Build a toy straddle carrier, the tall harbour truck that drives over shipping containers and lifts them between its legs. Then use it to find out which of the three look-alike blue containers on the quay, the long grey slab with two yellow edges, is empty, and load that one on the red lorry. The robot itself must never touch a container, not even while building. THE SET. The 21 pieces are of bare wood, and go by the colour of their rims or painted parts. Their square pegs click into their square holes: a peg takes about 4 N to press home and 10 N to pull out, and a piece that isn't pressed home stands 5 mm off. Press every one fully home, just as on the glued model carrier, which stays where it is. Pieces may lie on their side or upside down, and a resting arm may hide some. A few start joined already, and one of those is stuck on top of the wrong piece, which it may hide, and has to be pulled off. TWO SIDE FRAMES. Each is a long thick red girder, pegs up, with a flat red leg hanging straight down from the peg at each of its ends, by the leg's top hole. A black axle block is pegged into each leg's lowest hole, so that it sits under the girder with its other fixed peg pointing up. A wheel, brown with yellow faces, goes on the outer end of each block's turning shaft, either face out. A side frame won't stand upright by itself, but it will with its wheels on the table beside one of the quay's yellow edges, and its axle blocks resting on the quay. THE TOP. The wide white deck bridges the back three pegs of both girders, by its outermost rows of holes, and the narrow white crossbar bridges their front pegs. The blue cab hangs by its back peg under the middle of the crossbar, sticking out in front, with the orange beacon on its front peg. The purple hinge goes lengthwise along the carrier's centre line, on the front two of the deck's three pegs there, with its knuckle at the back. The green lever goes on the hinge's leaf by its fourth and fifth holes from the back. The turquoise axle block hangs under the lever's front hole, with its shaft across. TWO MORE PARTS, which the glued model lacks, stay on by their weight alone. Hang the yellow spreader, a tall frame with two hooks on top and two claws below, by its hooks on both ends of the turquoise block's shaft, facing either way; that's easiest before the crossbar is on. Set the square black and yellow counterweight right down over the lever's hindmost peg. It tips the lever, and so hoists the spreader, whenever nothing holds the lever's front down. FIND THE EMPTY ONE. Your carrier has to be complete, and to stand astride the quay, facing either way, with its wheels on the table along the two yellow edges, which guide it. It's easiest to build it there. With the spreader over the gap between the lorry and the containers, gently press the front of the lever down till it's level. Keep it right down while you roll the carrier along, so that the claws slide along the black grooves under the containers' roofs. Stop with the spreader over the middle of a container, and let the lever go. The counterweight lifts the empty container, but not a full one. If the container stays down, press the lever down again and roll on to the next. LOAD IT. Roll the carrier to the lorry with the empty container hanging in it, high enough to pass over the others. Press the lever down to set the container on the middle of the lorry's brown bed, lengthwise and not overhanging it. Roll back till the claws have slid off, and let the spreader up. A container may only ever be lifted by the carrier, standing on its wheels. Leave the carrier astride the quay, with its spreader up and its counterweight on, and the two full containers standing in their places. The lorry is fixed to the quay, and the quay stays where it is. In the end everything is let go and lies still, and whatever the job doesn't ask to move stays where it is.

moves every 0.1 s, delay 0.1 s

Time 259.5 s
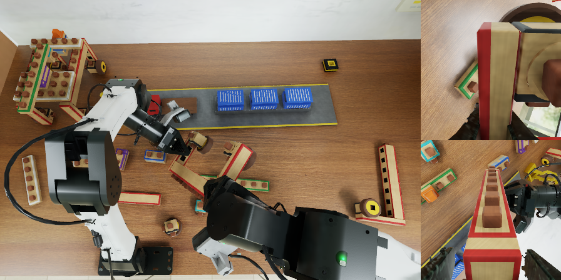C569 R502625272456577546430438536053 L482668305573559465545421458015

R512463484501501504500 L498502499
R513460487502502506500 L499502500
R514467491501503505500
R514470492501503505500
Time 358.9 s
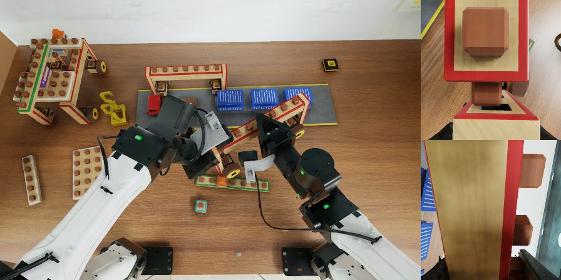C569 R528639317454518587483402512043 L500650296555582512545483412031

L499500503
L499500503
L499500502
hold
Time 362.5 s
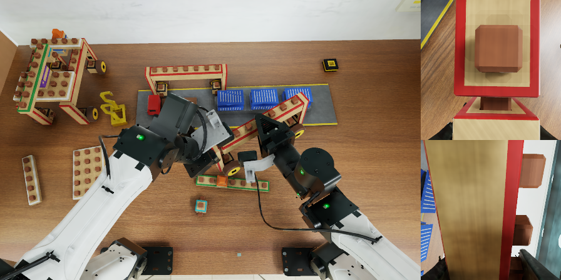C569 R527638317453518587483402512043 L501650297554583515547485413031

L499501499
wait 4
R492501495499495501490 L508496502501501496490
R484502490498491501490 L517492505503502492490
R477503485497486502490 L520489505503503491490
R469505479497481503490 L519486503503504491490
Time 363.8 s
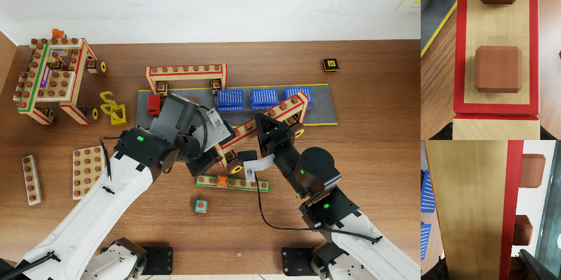C569 R527638317453518587482402511043 L502649298557580516546485413031

R462509472495476503490 L518484503504505492490
R462509472495476503490 L518484503503505492490
R474507481496483502490 L513490502502503495490
R487505491498491501490 L507495501501502498490
R494503495499496501490 L503498500500501499490
R502502500499501501490 L500502499499500501490
R501502500 L501501499
R501502500 L502501499
R501502499 L502501499
R501502499 L502501499
R500502499 L502501499
R500502499 L502501499
R501502500 L502501499
R501502500
R501502499
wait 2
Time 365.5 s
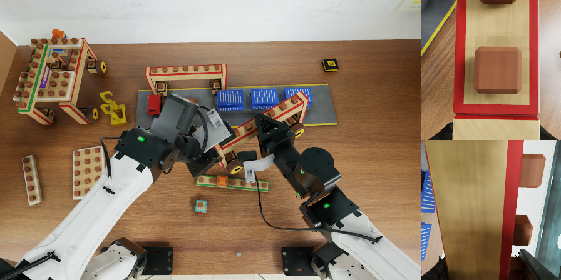C569 R527638317453518586482402511043 L502650298557581516547485413031

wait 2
R500501500 L500500500500500500508
R500500500
L500500500500500500523
L500500500500500500523
L500500500500500500512
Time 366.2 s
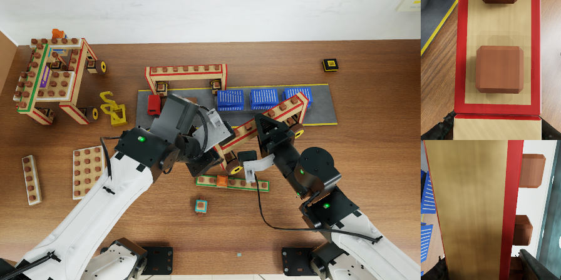C569 R527638317453519586483402512043 L502650298557581516547485413047

hold
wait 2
L492482499502501499500
L484464498504501498500
L480454498506501497500
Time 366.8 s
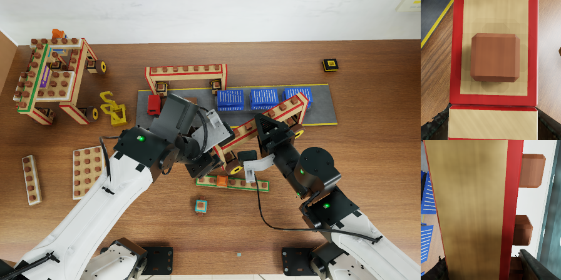C569 R527638317453519586484402512043 L501649297555582514548483414053

L477451497508501495500
L476455494508500495500
L475459494508498496500
L473459494509495497500
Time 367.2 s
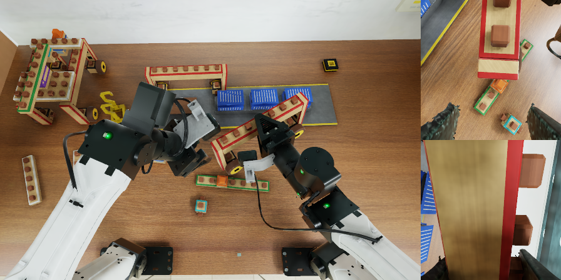C569 R527638317453519586484402512043 L493636296555581518551485415053

L470459494510493497500
R487490507504506501490 L468458494510491497500
R474481514506511503490 L467458494510490498500
R461487523506515505490 L470461494509490498500
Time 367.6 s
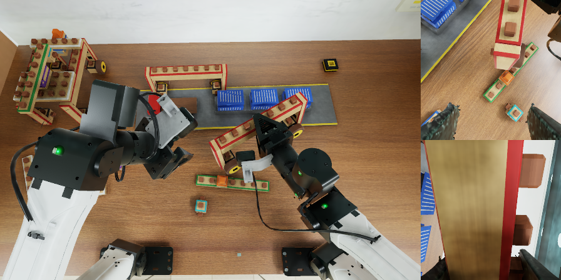C569 R524638317454517587483402510043 L483625294554579529560489421053

R459492530506519507490 L473464494509490499500
R460503532504521508490 L477470495508492499500
R461512531502521507490 L480474495507493499500
R465514528502520507490 L487489498503496500500
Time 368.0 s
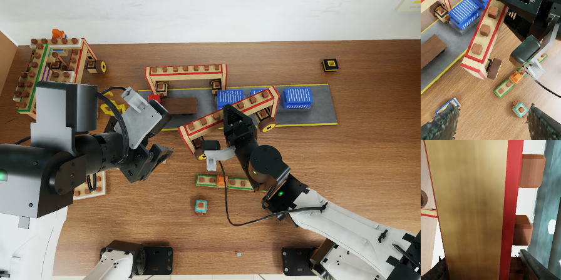C569 R507638324463509592488401505043 L474614293550577540569493428053

R466513526503518507490 L495502500500499500500
R469512523503517508490 L498505500
R469513522502516507490 L498505500
R470514519502515507490 L498504500
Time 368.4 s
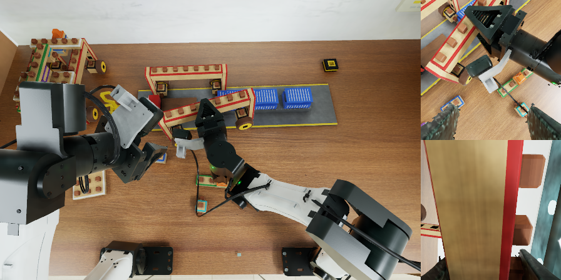C569 R492645333479505598492400504043 L472613293549576542571493430053

R470515518502515508490 L498504500
R473518516502514508490 L499505500
R475520515501513507490 L500504499
R485522510501509506490 L500503499
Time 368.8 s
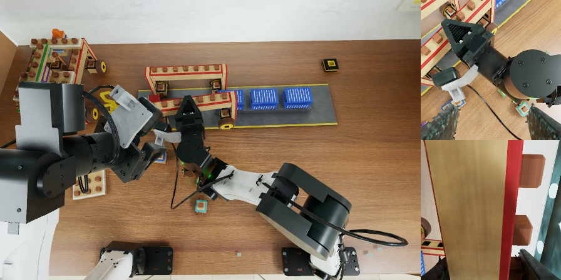C569 R483650338489503599496400502043 L472613293548577542571493430053

R492523506501506505490
R499520502500504503490
R500517500499503501490
R499509499
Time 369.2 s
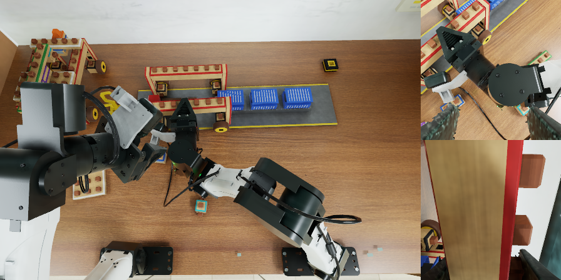C569 R481656339495502600497400502043 L472614293549577541571493430053

R498507499
R498507499
R497507499
R497507499
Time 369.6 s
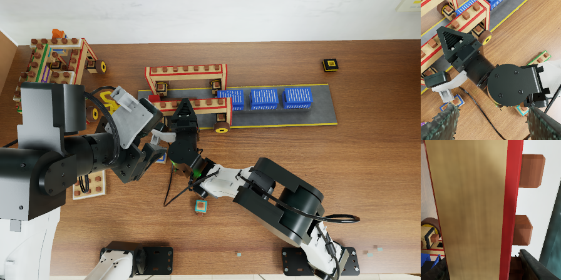C569 R481657339496502600497400502043 L472614293549577541571493430053

R497507499
R497506499
R497502500
R498498501
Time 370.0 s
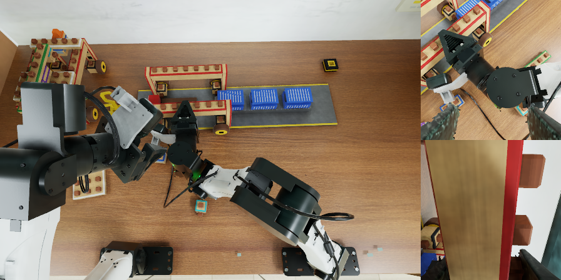C569 R481659339496503600497400503043 L472614293549577541571493430053

R499496501
R500497501
R500499500
hold
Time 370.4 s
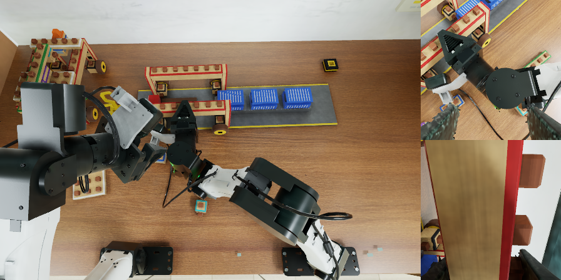C569 R481659339496502600499400502043 L472614293549577541571493430053

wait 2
R499501501500500502490
R498503501500500503490
R498507501
R499512501
R500513502
R501512504
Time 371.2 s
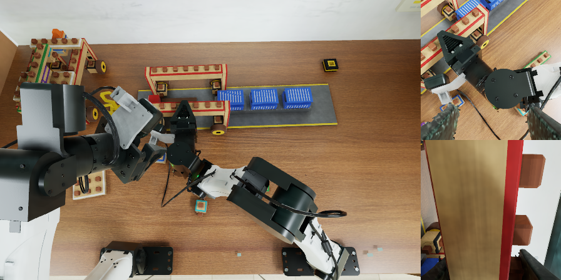C569 R480660339496502600502400502043 L472614293549577542571493430053

R501508504
R501506504
R501505503
R501504502
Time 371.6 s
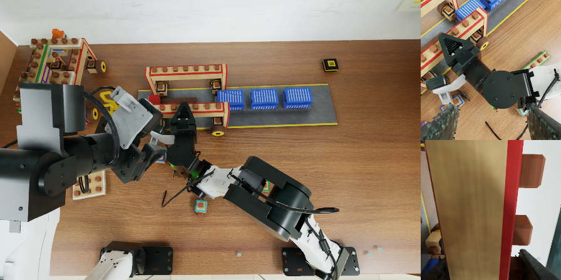C569 R480662340496502600501400502043 L472614293549577542571493430053

R501504502
R501503502
R501503502
R501503502
R501502502
R501502501
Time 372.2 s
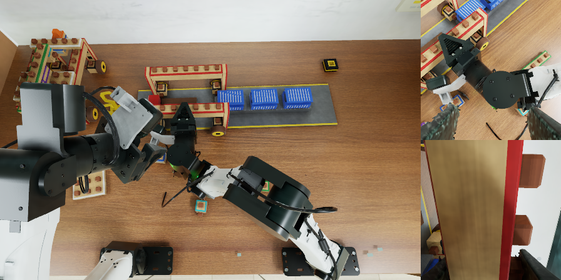C569 R480663340496502600501400502043 L472614293549577542571493430053

hold
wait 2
R501501502
R501501503
R501501503
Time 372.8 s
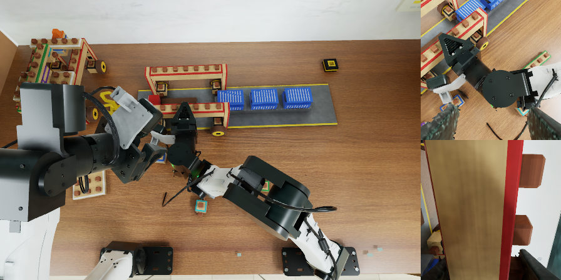C569 R480663340496502600501400502043 L472614293549577542571493430053

R500500503
R499499502
R499499501
hold
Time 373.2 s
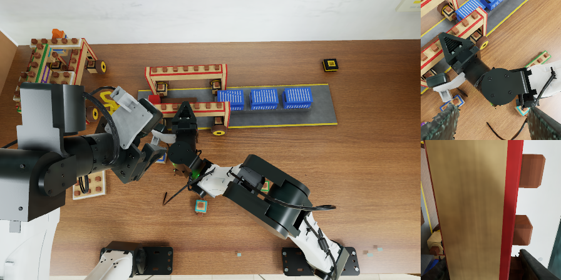C569 R480663341496502600501400502043 L472614293549577542571493430053

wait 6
R500501500
R500503500
R500503500
R500502500
R500502500
R500502500
R501502500
R501502500
R501502499
R501503499
R501502499
R500503499
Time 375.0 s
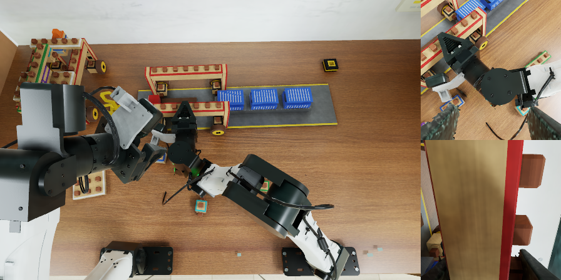C569 R480663341496502600502400502043 L472614293549577542571493430053

R501503499
R501503500
R501503500
R500502499
R500503499
R500501500500500500508
R500500500
R500500500500500500523
R500500500500500500522
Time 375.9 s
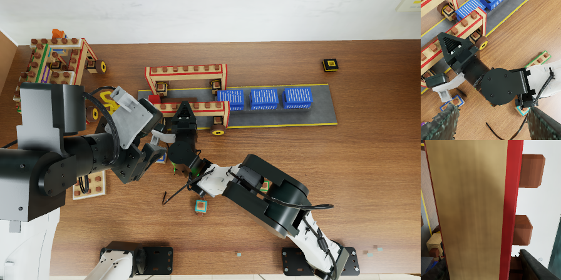C569 R480663341496502600502400502048 L472614293549577542571493430053

R500500500500500500512
hold
hold
hold
R502499485 L489513499498495501540
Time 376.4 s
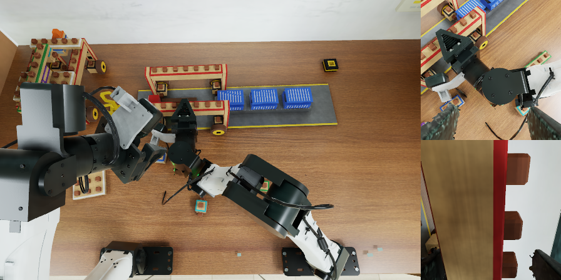C569 R480663341496501600503400501065 L472614293549577542571493430053

R503497471 L478526498497490502540
R506498460 L467535496496485502519
R503491452500500500500 L461537496497482503500
R503483455 L453542496497478504500
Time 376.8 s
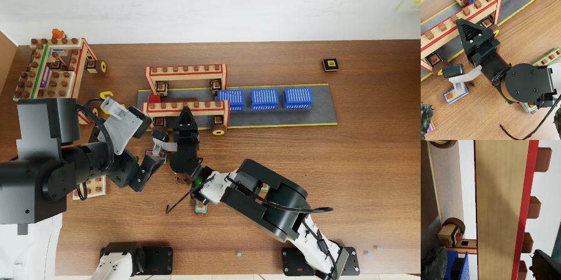C569 R481667334495503600500400503065 L464622292543578545579491440092

R506482460501502502500 L448546495496476505500
R508485466501503502500 L443551494495474505500
R508488470501503502500 L441553494494474505500
R505490480501503502500 L442556493493475504500
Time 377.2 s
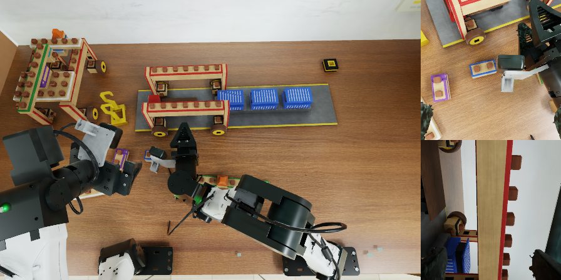C569 R480665322494503600500400503065 L444640291523581554595493471093

R503492488 L443557493491477503500
R503491494 L447554492491479502500
R502491494 L450552492492481502500
R501491494 L455549492492484501500
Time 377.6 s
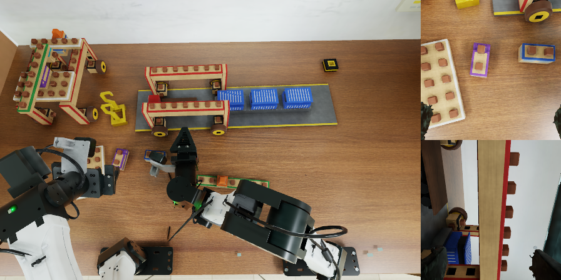C569 R481665320496502600500400502065 L427656290507584553600494496093

R501491494 L460545491492486500500
R501492494 L465541493493489500500
R501491494 L469539494494491500500
R501492495 L475536496494493500500
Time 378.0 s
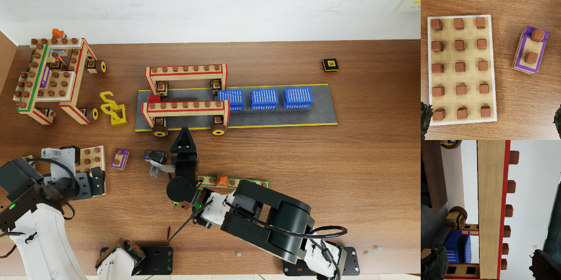C569 R481665320496502600500400502065 L411671289496587549599496514093

R501493497 L479535497494494499500
R502495498 L488531501495497499500
R502499499 L495529504496499499500
L498514505498500500500
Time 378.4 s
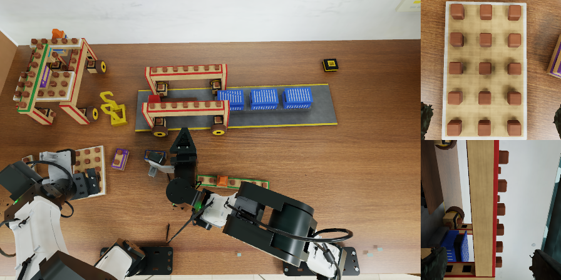C569 R481663319497501600502400502065 L405679290493588547598497519093

L497500505500499501500
L498496505
L498496505
L499496504
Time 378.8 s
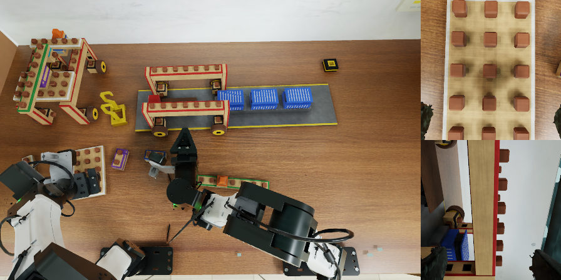C569 R481663319497502600501400502065 L405681290493588547598498519093

L499496504
L499496504
L498496504
L497496503
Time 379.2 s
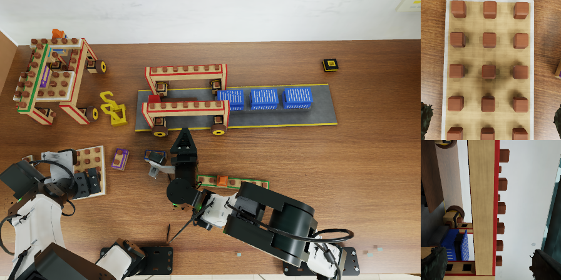C569 R481663319497502600501400502065 L405681291493588547598498519093

L497496503
L498497502
L499498502
hold
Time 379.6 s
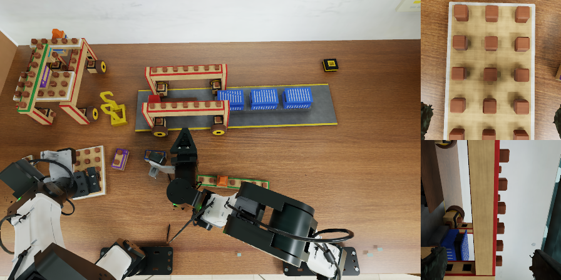C569 R481663319497502600501400502065 L404681291492588547598498520093

hold
hold
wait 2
L501504501
L502509502499500499500
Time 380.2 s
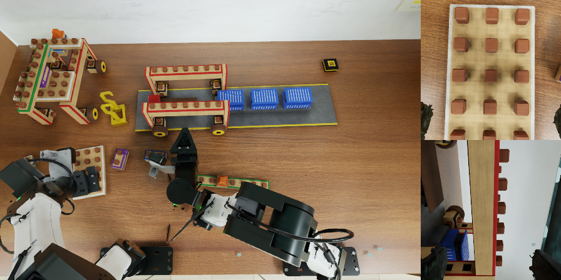C569 R481663319497502600501400502065 L404680292492588547598499519093

L501510504
L501512504498499498500
L500517505
L500521507
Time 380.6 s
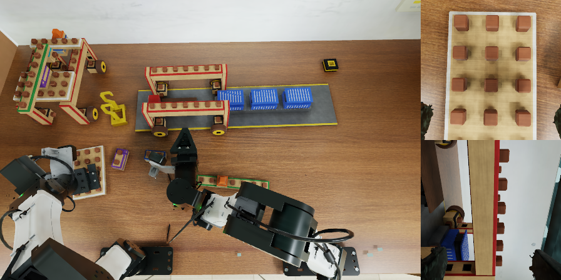C569 R481663319497502600501400502065 L403681294491587548598500519093

L501524505498499498500
L503524503497499498500
L504522500497499498500
L505522499497499497500
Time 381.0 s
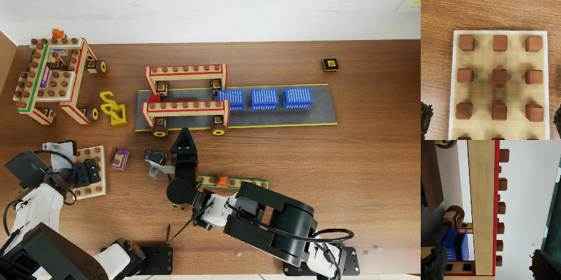C569 R481663319497502600501400502065 L401684299488586550598502519093

L507519495497499496500
L508518492496499496500
L509515491496500496500
L509515491496500497500
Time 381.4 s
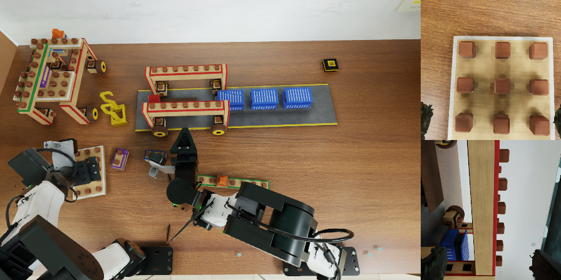C569 R481663319497502600501400502065 L400686301488585551598502520093

L509515491496500497500
L509515491496500497500
L506512492497500497500
L503507495
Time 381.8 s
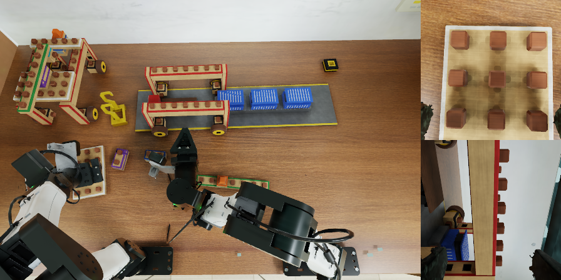C569 R481663319497502600501400502065 L402688299489587549598501520093

L501503498
hold
hold
L500500500500500500460
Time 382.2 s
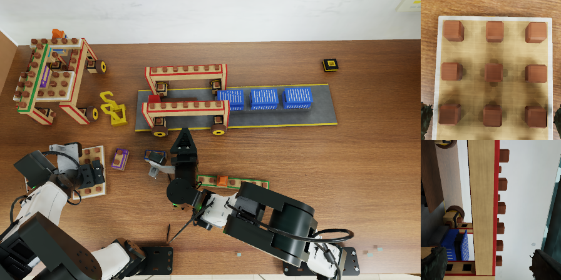C569 R481663319497502600501400502065 L402689299490587548598500520093

L500500500500500500460
L501500500500500500460
L500500500500500500460
L500500500500500500460
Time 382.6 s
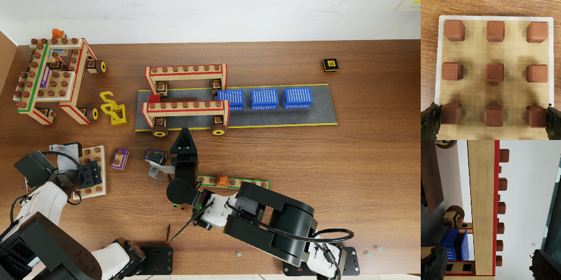C569 R481663319497502600501400502065 L402689299490587548598500520077

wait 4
L497479504502500502490
L494457507503500503490
L495440512504501504490
L492428521507501507490
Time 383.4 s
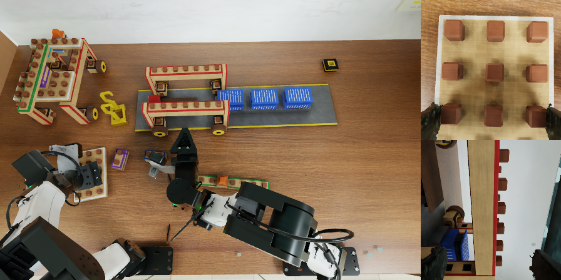C569 R481663319497502600501400502065 L404686297493589544598497520077

L494422527508502507490
L500421527506502505490
L510429533504503504490
L518436538504504503490
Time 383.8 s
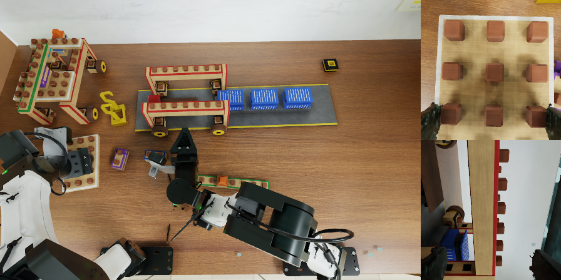C569 R481663319497502600501400502065 L406668302495589545599498516077

L526447540504504502490
L530457539502503501490
L533466538501502501490
L533468538502502501490
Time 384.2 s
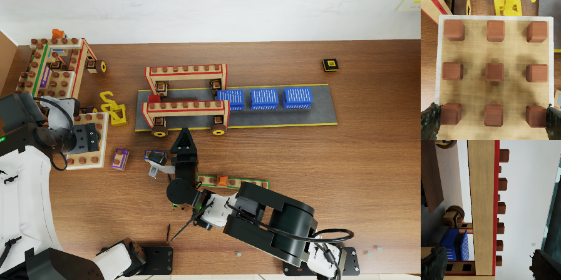C569 R481663319497502600501400502065 L416654314499589545600498507077

L534470537503501502490
L535472537503500501490
L536474537503499501490
L536476537503498501490
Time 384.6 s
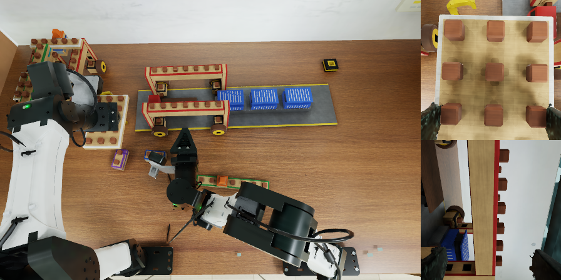C569 R481663319497502600501400502065 L432648327502590544600498500077

L536476537503498501490
L536476537503497502490
L537475539504496501490
L539476540504495501490
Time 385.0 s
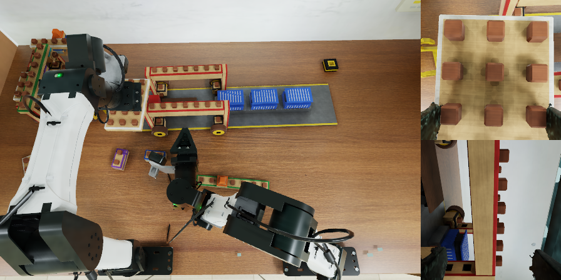C569 R481663319497502600501400502065 L444645337503591542600498497077

L537478538505494501490
L535480536505494501490
L530484531505493501490
L526487529505493500490
